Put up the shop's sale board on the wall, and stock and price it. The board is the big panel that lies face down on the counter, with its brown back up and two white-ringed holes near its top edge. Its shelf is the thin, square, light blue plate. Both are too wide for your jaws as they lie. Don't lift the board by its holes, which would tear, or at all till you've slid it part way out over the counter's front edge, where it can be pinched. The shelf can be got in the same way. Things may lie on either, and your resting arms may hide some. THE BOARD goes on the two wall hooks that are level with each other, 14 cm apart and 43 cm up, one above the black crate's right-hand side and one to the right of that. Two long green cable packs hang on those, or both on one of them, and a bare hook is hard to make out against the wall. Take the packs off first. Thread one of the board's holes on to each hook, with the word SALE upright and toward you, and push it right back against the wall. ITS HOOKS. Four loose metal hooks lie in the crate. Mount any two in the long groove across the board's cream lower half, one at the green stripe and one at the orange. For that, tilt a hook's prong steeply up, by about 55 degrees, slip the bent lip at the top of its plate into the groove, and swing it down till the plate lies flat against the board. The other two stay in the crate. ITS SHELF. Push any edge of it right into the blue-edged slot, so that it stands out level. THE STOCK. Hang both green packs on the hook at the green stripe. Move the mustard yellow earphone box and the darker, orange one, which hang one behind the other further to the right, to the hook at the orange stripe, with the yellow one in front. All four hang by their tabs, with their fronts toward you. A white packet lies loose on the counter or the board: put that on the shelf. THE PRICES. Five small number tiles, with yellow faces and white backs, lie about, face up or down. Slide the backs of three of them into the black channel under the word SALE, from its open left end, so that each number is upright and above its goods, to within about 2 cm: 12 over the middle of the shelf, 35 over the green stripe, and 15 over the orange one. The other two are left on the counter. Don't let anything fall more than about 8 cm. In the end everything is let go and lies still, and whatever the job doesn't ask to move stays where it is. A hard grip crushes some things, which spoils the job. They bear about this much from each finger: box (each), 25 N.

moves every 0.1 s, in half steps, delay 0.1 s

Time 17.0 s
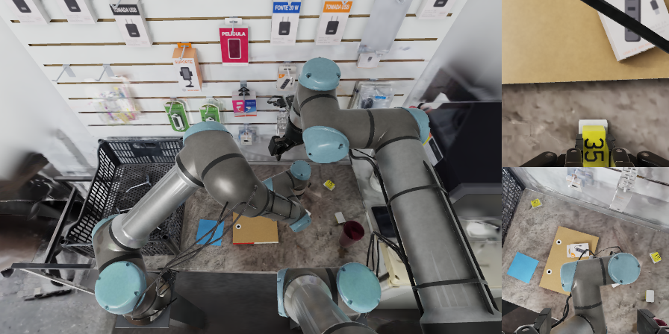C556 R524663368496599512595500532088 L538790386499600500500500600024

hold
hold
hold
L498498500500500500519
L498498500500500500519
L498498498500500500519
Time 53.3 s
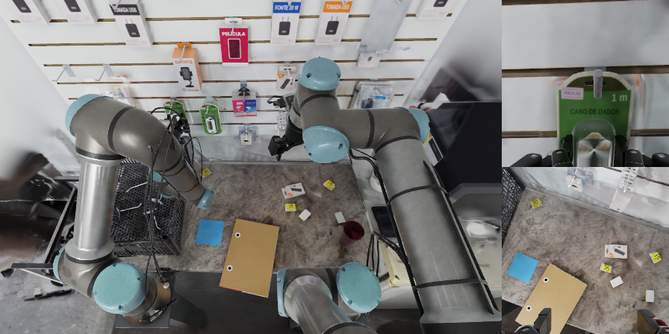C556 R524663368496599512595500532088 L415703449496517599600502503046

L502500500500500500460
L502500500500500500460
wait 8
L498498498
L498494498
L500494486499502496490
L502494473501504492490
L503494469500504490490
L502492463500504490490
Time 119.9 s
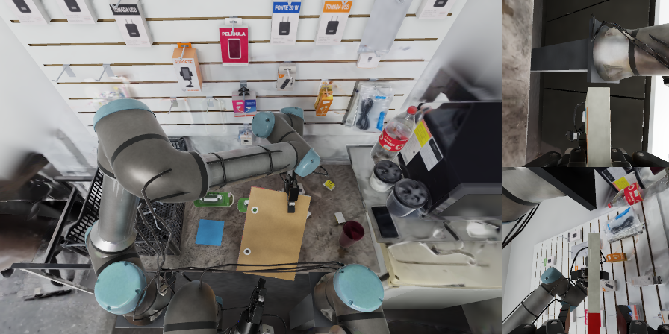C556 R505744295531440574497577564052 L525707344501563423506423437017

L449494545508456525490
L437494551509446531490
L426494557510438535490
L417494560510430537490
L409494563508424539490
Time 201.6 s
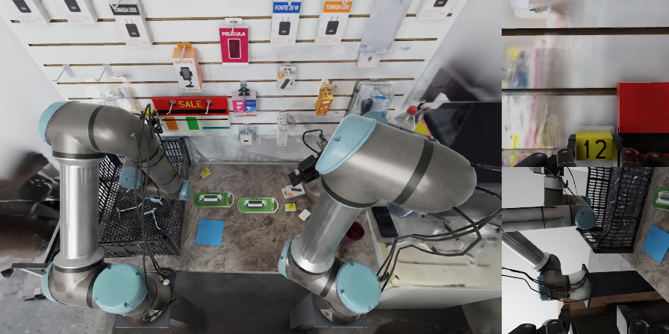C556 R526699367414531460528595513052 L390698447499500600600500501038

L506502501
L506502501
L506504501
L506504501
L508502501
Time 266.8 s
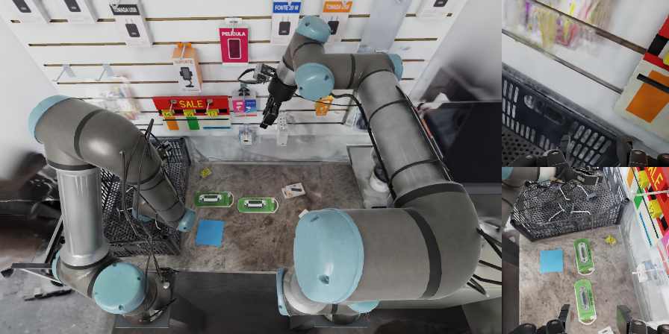C556 R504661400468595500517505598052 L396724423480554582586469541053

L463594494475464482500
L451612488470456478500
L444626479468448477500
L434636468466440477500
L428640457464432479500
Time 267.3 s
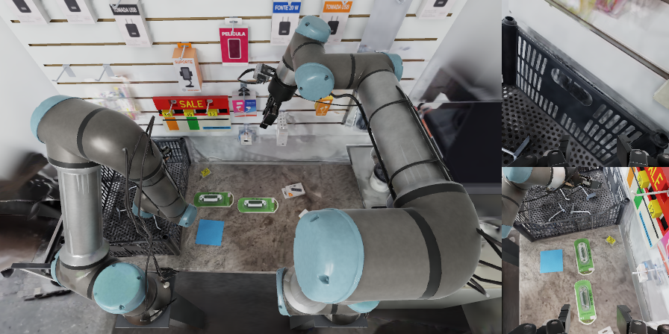C556 R504661400468595500517505598052 L391739422472566569573468560053

L420642446465426481500
L416640435465420485500
L413634423466416489500
L411626413469414495500
L411614403470414501500
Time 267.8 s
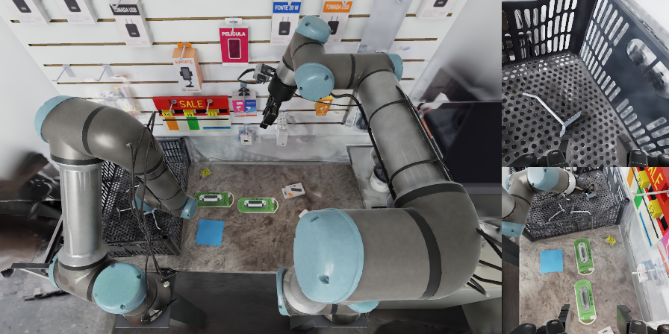C556 R504661400468595500517505598052 L379760414457580542541476588053

L412602397472416504500
L416588394475418510500
L422574395478422514500
L429560398481428517500
L436546405483436519500
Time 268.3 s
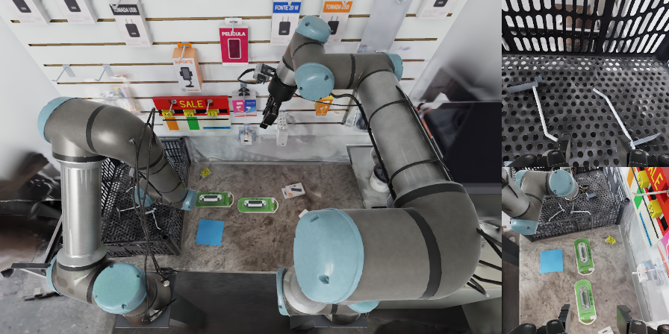C556 R504661400468595500517505598052 L367775399444583508500490600053

L443536414485444519500
L451526425488452516500
L462518439490462514500
L473512456494472511500
L481506471495482507500
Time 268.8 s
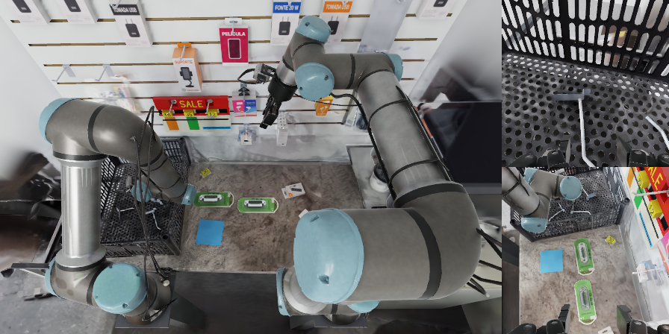C556 R504661400468595500517505598052 L359780386438577484471496596053

L489504484499490504500
L492502491
L495502497
hold
hold
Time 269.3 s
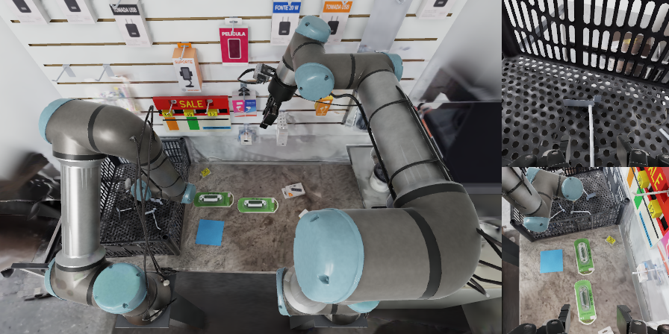C556 R504661400468595500517505598052 L357781384437575481468496595053

hold
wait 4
L494508499500500500466
L487518496498500500466
L485518494498500500466
L481524493
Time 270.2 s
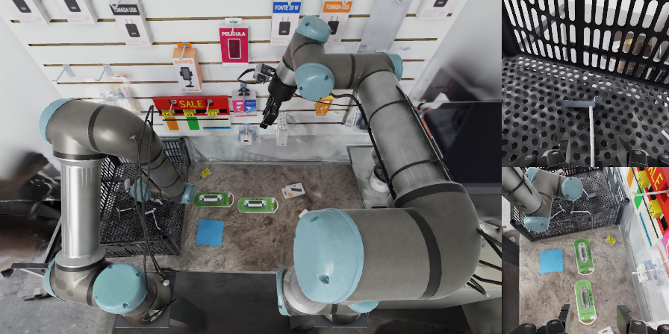C556 R504661400468595500517505598052 L356782383437575481467496594046

L479526493500498500479
L481522493500498500494
L483520495
L485518494
L485516496
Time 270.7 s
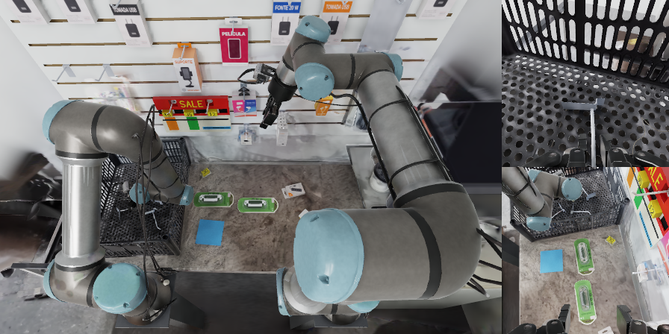C556 R504661400468595500517505598052 L354785382437575480466497594019

L487516496
L489512498500500500482
L494508499500500500482
L496504499500500500482
hold
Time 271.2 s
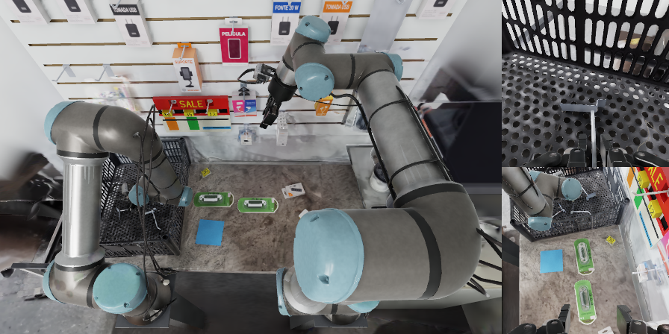C556 R504661400468595500517505598052 L352787382437575480466497594005

L500500500500500500495
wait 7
L500490500
L500478500
L500466500
L500456500
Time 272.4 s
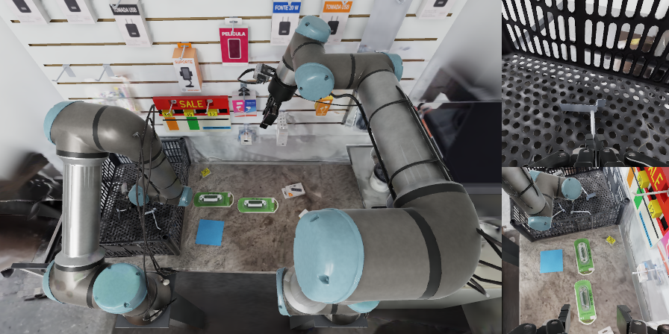C556 R504661400468595500517505598052 L352786382437575480466497594004

L500452500
L500450500
L500462500
L500474502
L500484500
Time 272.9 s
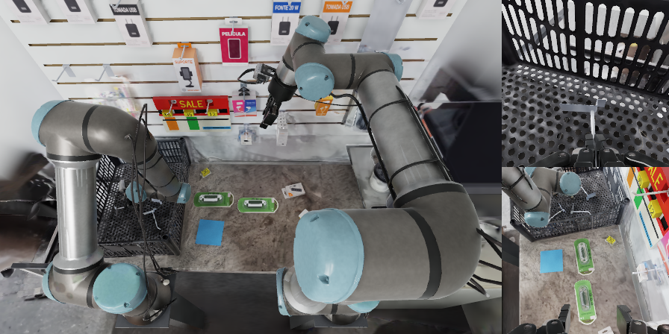C556 R504661400468595500517505598052 L352780382437575480466497594004

L500492500
L500496500
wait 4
L504500501499500496497
L513498506498500486497
L526494512497500470497
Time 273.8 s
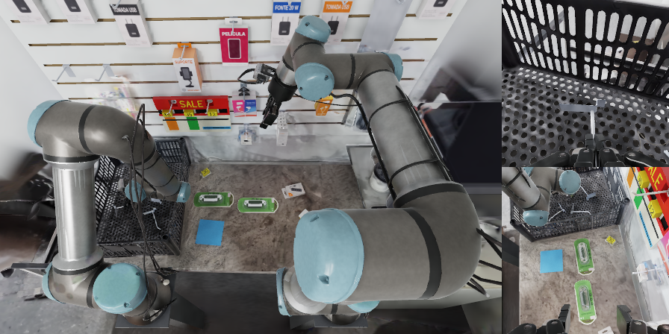C556 R504661400468595500517505598052 L352779382438575480466497594004

L542484524498500450497
L559468537501502431497
L574446555509508416497
L583418574517514406497
L587388589527522402497
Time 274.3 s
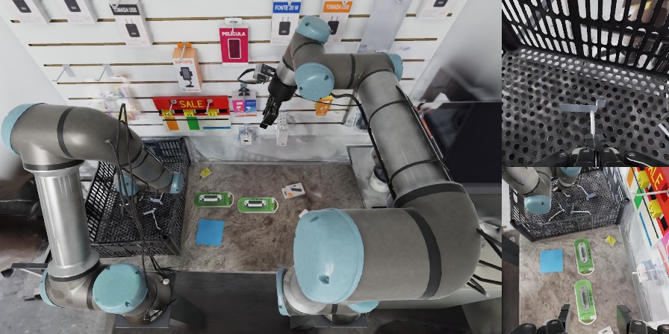C556 R504661400468595500517505598052 L360775386465591481468508594004

L585360598535528403497
L577340601542532410497
L566334595546534422497
L552344581545530438497
L534374559537524455497
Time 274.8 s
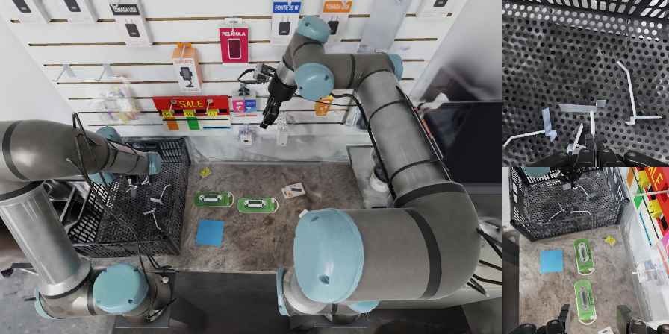C556 R504661400468595500517505598052 L371756399506600499483502599004

L521412539526516472497
L510448523516508483497
L504472512509504492497
L501486506
L501494504
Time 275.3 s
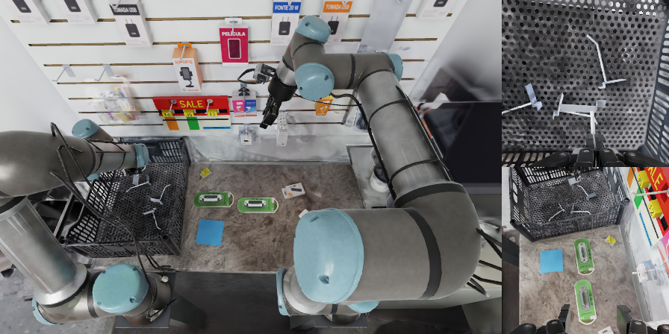C556 R504661400468595500517505598052 L375744405521597510491491599004

L498496502
hold
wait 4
L507500505499502496497
L523492519504506487497
L547478537508512474497
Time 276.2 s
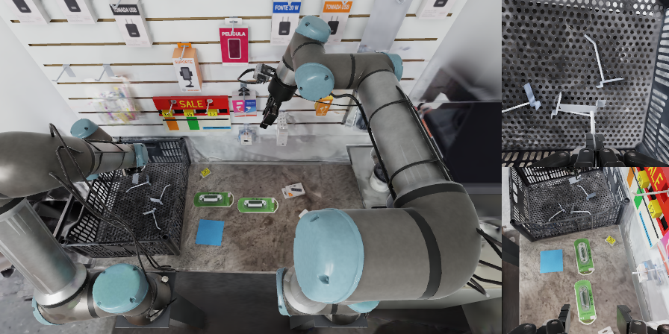C556 R504661400468595500517505598052 L375743405522597511491490599004

L570460559516518461497
L594436582524524447497
L607410598530528436497
L615384609539532427497
L612362614544534424497
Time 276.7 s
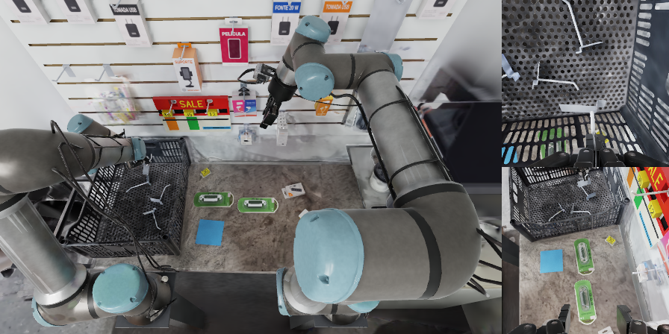C556 R504661400468595500517505598052 L385736415543589517498482598004

L601346611548532423497
L583338602551530427497
L565342589548524433497
L546360572542520445497
L531392552532514458497
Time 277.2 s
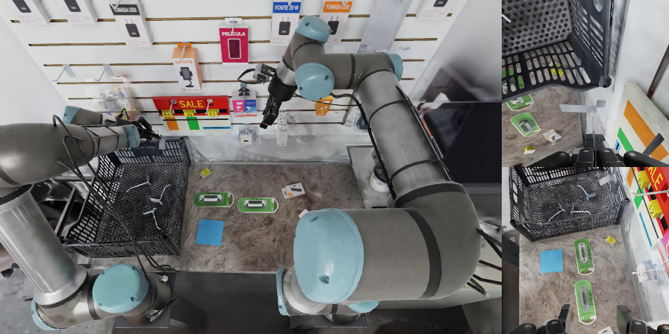C556 R504661400468595500517505598052 L400714430576560525502459591004

L518428534522510472497
L509460519512506484497
L504480512507502491497
L503492506
L501498504
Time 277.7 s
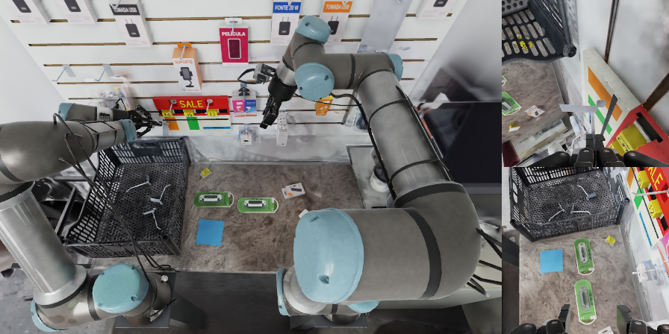C556 R504661400468595500517505598052 L403703436585546527500449586004

hold
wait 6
L500500502
L501498506
L501498508
L504498510
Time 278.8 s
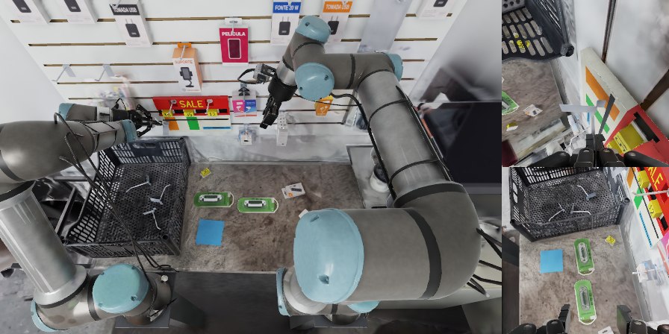C556 R504661400468595500517505598052 L403702436585545528499448585004

L504498510502500500497
L504498510
L504498510
L504496510
L503496508
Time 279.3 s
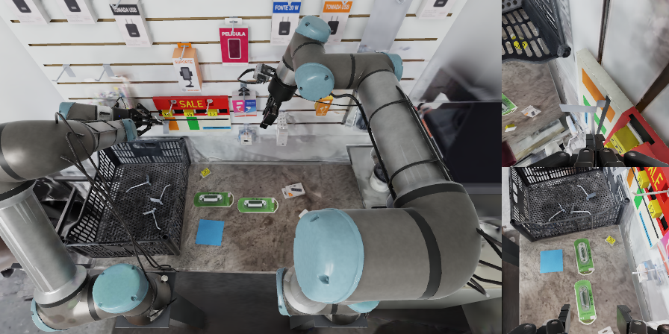C556 R504661400468595500517505598052 L403702438585545528499448585004

L503496508
L503498506
L503498506
L503498506
L503498506
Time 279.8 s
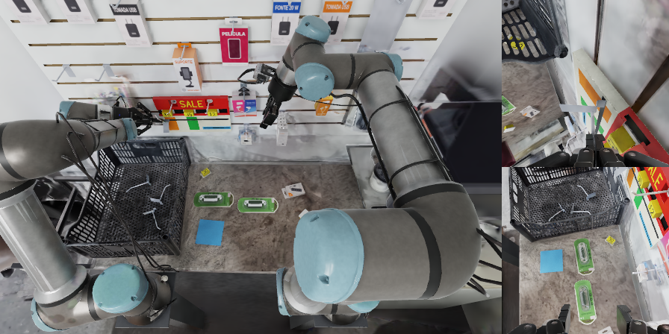C556 R504661400468595500517505598052 L403702439585544529499447585004

L503498506
L503498506
L503496506
L503496506502502500497
L503496506504502501497
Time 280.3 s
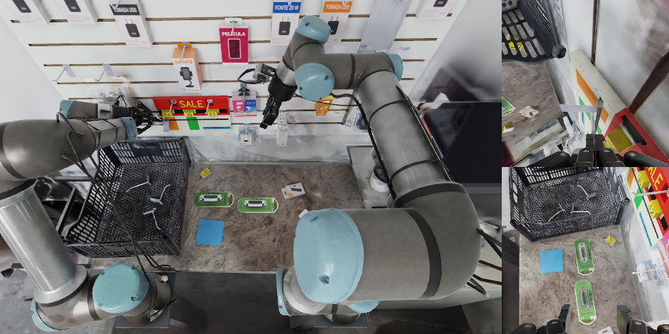C556 R504661400468595500517505598052 L403701440585544529499447585004

L503498504
hold
hold
hold
hold
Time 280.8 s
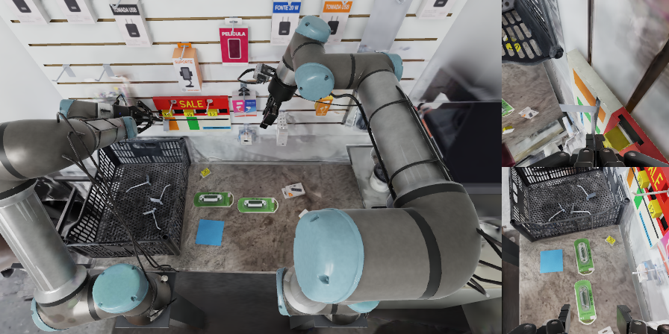C556 R504661400468595500517505598052 L403701440585544529500446584004

L504502499508500499497
L503504495516500499497
L505508493524500500497
L505510491530500499497
L504512489536500500497
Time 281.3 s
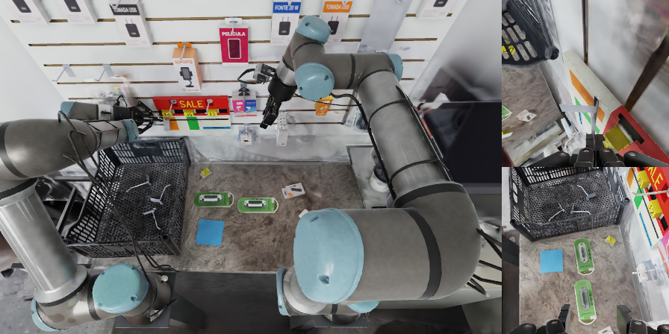C556 R504661400468595500517505598052 L404701440585543531500441581004

L504514489538500500497
L506514489540498500497
L506514489540498500497
L508516489540498500497
L509516491540500500497
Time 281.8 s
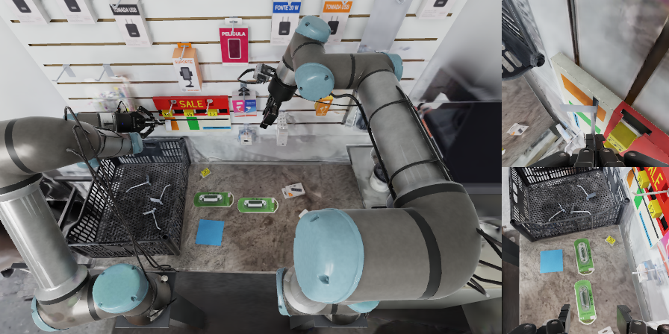C556 R504661400468595500517505598052 L405703439585536539500426567004

L511516490540500500497
L513516492540500500497
L523514492536500500497
L531514493532500499497
L529510493522500500497
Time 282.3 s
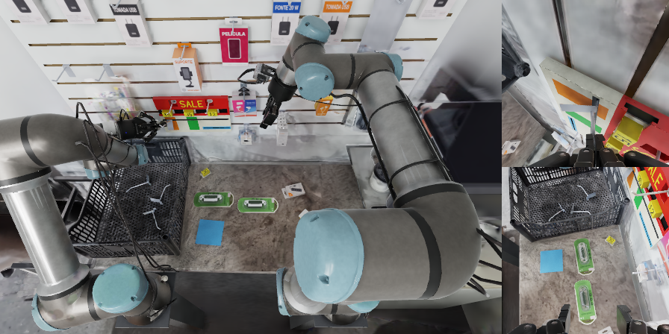C556 R504661400468595500517505598052 L407706438585526547500412548004

L534510495520500499497
L536508496518500499497
L530508497514500500497
L534506499512500500497
L536506500512500500497
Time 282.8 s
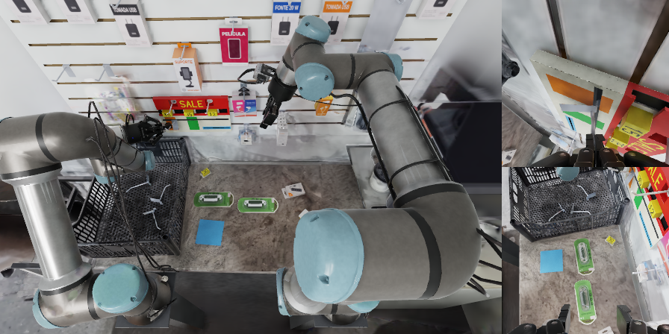C556 R504661400468595500517505598052 L412707438585521549500408540004

L532504499508500501497
L536504500508500501497
L538502500506500499497
L534502499
L538504498504500499497
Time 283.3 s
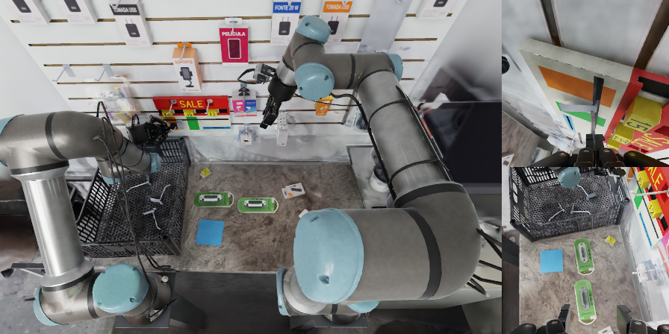C556 R504661400468595500517505598052 L417707438585519550501406535004

L540504500
L534504499504500499497
L535504500
L534504499504500499497
L534502499
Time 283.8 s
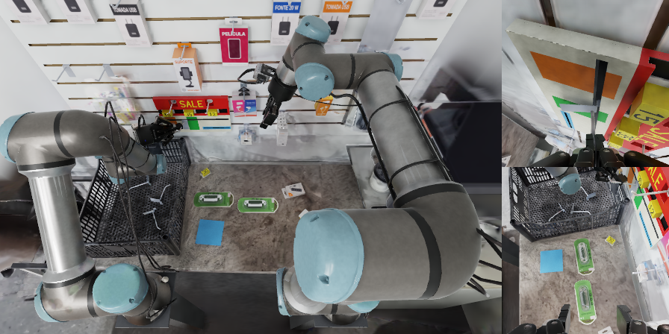C556 R504661400468595500517505598052 L423708438585518550501405532004

L534502499504498499497
L532502499
L530502499
L526502500502500500497
L520502499
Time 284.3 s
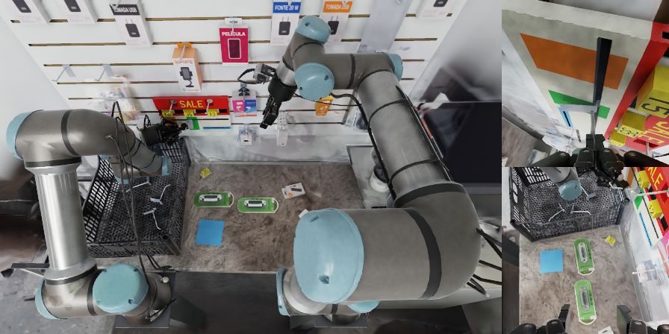C556 R504661400468595500517505598052 L428708438584516551500405530004

L512502500500500502540
L508502499500500502540
L504502499499500508540
L502502500500500512540
L500500500501500518528
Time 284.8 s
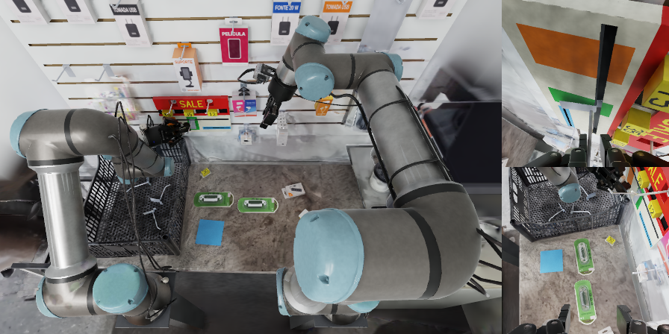C556 R504661400468595500517505598052 L430708438584518551502405530031

L498500498500500524514
L495498497499500520500
L491498493500500514500
L488496490499500508500
L488496490
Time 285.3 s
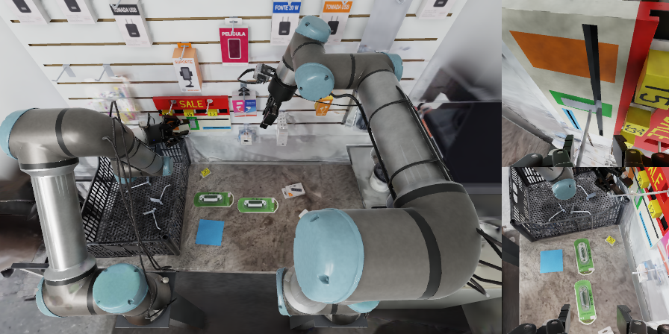C556 R504661400468595500517505598052 L429709437582526551511405529045

L486496490
L486496490
L487496492
L489496492
L489496494
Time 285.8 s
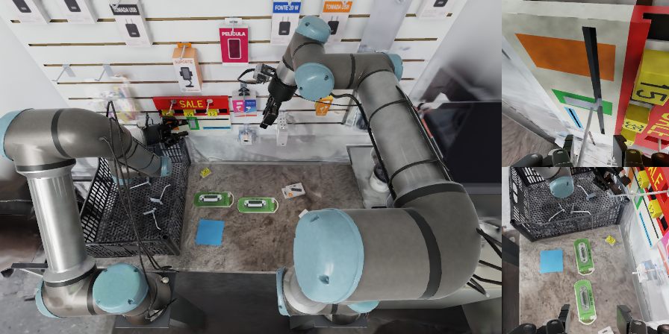C556 R504661400468595500517505598052 L428708436582526551512405530045

L489496494
L491496493
L491496493
L491496493
L491496493
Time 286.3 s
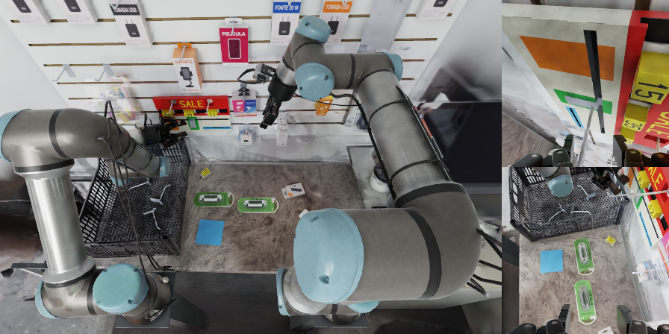C556 R504661400468595500517505598052 L427708435582526551512405530045

L491496493
L491496493
L491496493
L491496493
L491496495
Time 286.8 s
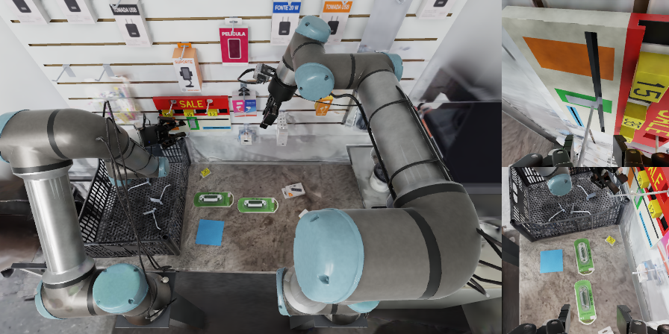C556 R504661400468595500517505598052 L426708435582526551512405530045

L491498495
L493498497
L495498497
L496498499
L498498498
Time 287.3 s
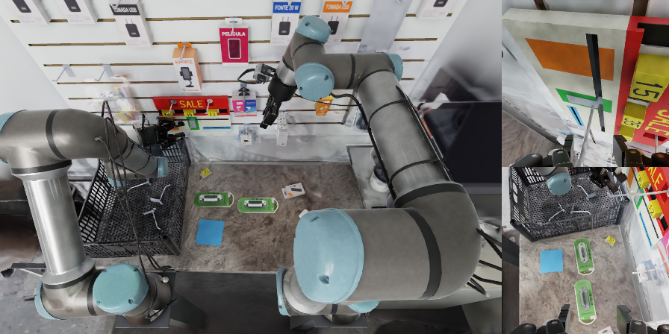C556 R504661400468595500517505598052 L425708434582526551512405530045

L498498498
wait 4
L498502500
L494508501501502504500
L486516502503504508500
L476526504506506511500
L464536506509508517500
L454546505511510520500
L446558503512512522500
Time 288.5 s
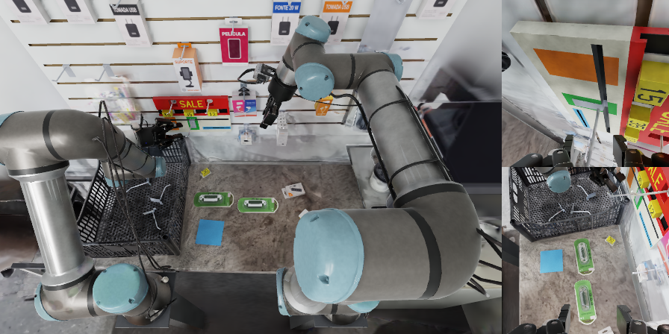C556 R504661400468595500517505598052 L422710434582529550517405528045

L439566500514516524500
L434572494514518526500
L430576491516520526500
L429576485518522525500
L428576481518522523500
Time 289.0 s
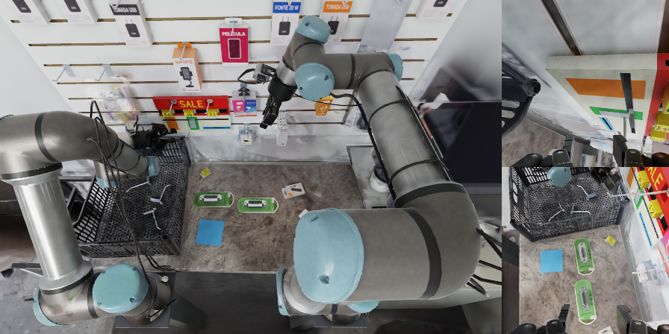C556 R504661400468595500517505598052 L413720434581536546531407519045

L427574477520524521500
L431570473519524517500
L434564470521524515500
L438558468520522513500
L444552469518520509500
